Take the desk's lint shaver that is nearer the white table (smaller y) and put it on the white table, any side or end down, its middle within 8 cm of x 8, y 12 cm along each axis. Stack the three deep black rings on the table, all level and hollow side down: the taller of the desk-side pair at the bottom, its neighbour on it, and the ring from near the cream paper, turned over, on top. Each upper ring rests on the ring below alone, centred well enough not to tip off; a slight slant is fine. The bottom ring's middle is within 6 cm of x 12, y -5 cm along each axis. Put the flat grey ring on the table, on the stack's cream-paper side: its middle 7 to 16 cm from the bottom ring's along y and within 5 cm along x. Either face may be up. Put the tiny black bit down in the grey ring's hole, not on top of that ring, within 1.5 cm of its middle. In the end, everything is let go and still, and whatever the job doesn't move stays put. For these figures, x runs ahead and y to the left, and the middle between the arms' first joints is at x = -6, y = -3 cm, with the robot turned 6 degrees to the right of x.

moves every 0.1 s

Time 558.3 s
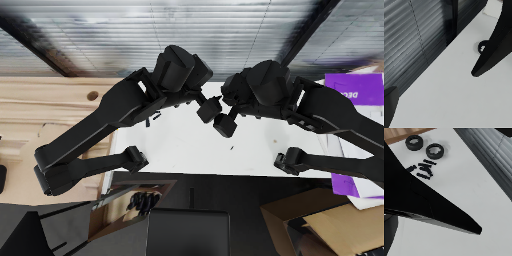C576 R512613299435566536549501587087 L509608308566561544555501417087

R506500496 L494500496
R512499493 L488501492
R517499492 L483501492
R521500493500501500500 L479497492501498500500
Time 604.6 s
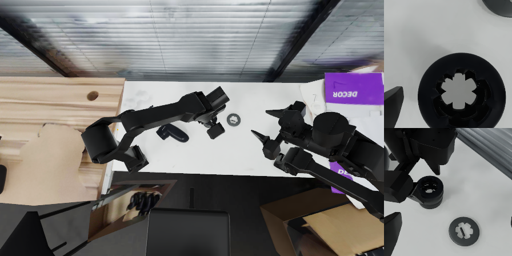C576 R549631287436557551562500578081 L512670301528595515550499413080

L497474498
L493466497
L483467490
L474472485
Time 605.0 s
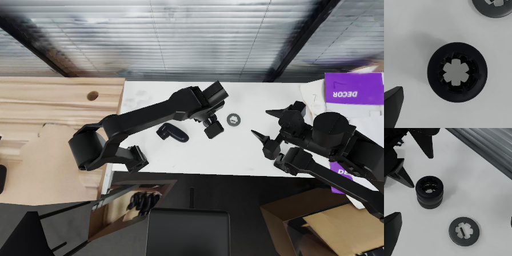C576 R549630287436557551562500578081 L508658299528595515550499413080

L476481487
L484486491
L492494496
L497498498
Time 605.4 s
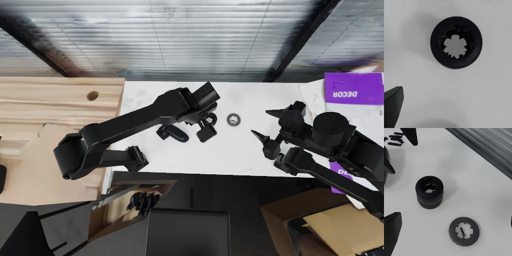C576 R549630287436557551562500578081 L502653296528595515550499413080

hold
hold
hold
hold
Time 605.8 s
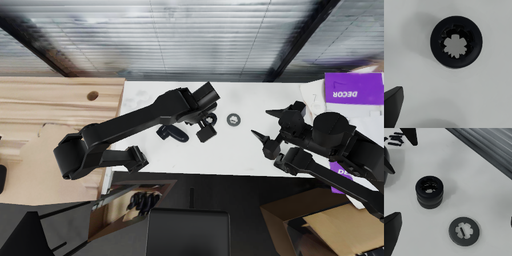C576 R549631287436557551562500578081 L502653296528595515550499413080

hold
hold
hold
hold
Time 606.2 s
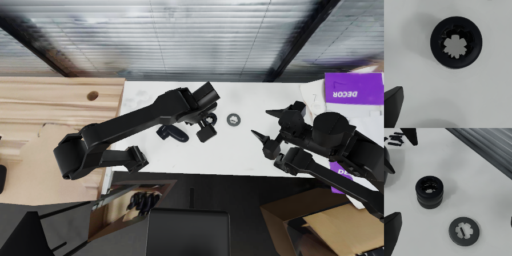C576 R549631287436557551562500578081 L502653296528595515550499413080

hold
hold
hold
hold
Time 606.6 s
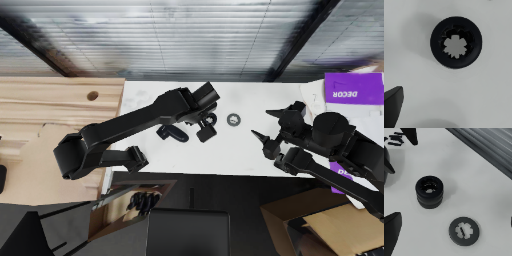C576 R549631287436557551562500578081 L502653296528595515550499413080

done
